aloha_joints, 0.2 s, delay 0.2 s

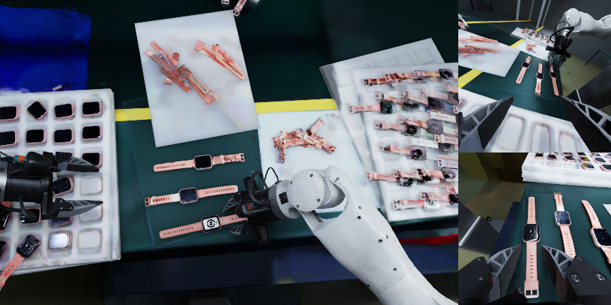R joints -95 -54 63 -105 -18 10 69, 231 -57 25, -12 63 -77, 98 18 0, 36. L joints 93 -33 -77 -82 -29 6 -79, 301 237 111, 1 -86 -51, -92 -21 33, 80. Camera 143 4 851, 29 -7 -95, -5 -100 6
[1.619, -0.578, -1.352, -1.426, -0.503, 0.107, -1.378, 1.00, -1.660, -0.936, 1.096, -1.839, -0.315, 0.169, 1.202, 0.45]

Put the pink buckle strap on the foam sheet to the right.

[1.619, -0.578, -1.352, -1.426, -0.503, 0.107, -1.378, 1.00, -1.658, -0.947, 1.086, -1.813, -0.320, 0.153, 1.188, 0.45]
